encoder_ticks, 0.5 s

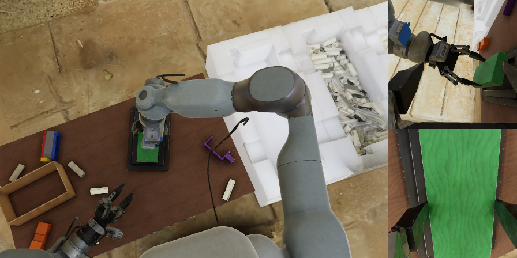R joints 25 77 -90 76 1 9 -50, 489 37 230, 3 17 -99, 30 94 17, 70. L joints 171 35 -51 -97 22 3 -78, 315 135 318, 55 -83 2, -17 -13 -98, 86. Camera 98 -5 1447, 29 -9 -95, -29 -96 0
2330,2929,1028,2911,2063,2156,1481,70,3993,2443,1462,939,2301,2080,1158,86

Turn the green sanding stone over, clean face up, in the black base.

2303,2988,1059,2832,2053,2155,1378,29,4000,2533,1526,984,2218,2093,1092,86
